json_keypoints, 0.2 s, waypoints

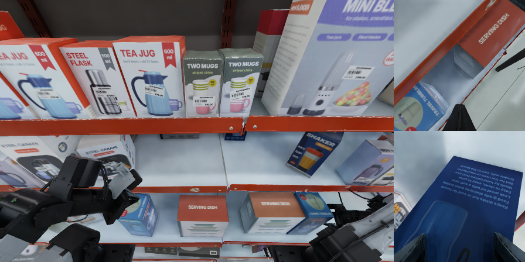R 196 -567 133, 36 48 -80, -92 1 -40, 55. L 136 213 425, 41 -47 -78, -72 -69 3, 0. Camera -76 12 883, 77 1 -64, 1 -100 -1
{"right": {"points": [153.5, -624.9, 229.0, 230.7, -567.3, 148.2, 161.7, -566.8, 117.7]}, "left": {"points": [86.8, 269.8, 518.3, 129.0, 206.4, 425.0, 143.5, 220.1, 424.4]}}

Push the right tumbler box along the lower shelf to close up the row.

{"right": {"points": [154.0, -624.6, 229.4, 231.2, -566.7, 148.4, 161.3, -567.4, 117.5]}, "left": {"points": [84.6, 269.9, 525.0, 128.9, 206.4, 432.7, 143.5, 220.0, 432.5]}}
